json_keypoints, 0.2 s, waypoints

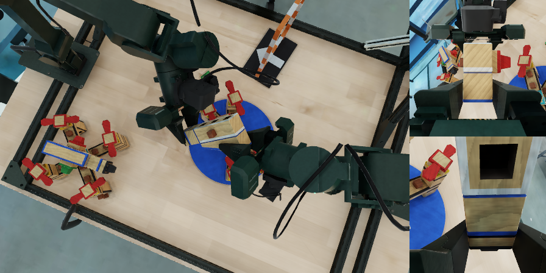R 91 -44 202, 67 47 -57, 74 -34 58, 31. L 82 44 265, -1 -87 -50, -74 34 -58, 31. Camera 158 31 766, -14 -7 -99, -38 93 -1
{"right": {"points": [11.1, -101.0, 270.7, 72.5, -35.4, 187.2, 110.2, -52.7, 217.0]}, "left": {"points": [83.5, 148.5, 324.9, 63.4, 53.2, 250.2, 101.3, 35.7, 280.2]}}

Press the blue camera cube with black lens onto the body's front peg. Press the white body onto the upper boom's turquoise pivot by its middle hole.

{"right": {"points": [11.2, -100.9, 270.9, 65.9, -32.2, 182.0, 117.1, -55.9, 222.2]}, "left": {"points": [83.9, 148.6, 326.4, 67.5, 51.8, 254.4, 97.6, 37.8, 277.9]}}
